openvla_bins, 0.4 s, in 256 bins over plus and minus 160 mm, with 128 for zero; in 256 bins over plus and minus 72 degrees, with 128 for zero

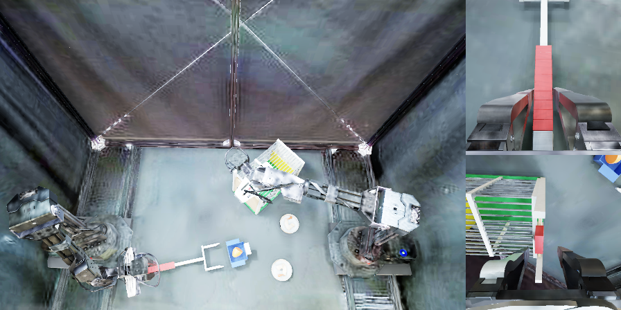R 53 108 991, -23 21 95, -71 63 -31, 40. L -274 405 1030, 68 17 71, 22 88 -43, 19. Camera 1144, 2 -44 -90

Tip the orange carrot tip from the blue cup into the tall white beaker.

108 201 118 130 101 84 246 128 128 128 128 128 128 0
